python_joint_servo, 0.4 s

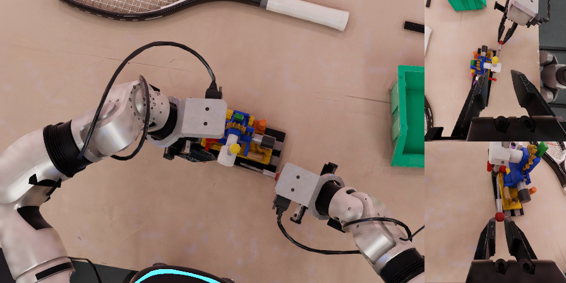R joints -58 -77 69 -14 44 13 27, 286 -98 69, 31 63 -72, 95 -19 24, 14. L joints -87 57 -54 -6 -49 58 -56, 291 27 179, 6 -63 -78, -99 -11 1, 38. Camera 81 -19 936, 27 6 -96, 22 -98 0
right.servo_j([-1.020, -1.352, 1.204, -0.248, 0.767, 0.234, 0.478])
right.gripper.move(0.014)
left.servo_j([-1.524, 0.987, -0.937, -0.100, -0.856, 1.014, -0.983])
left.gripper.move(0.038)

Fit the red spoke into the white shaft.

right.servo_j([-1.041, -1.355, 1.186, -0.258, 0.764, 0.233, 0.471])
right.gripper.move(0.000)
left.gripper.move(0.039)
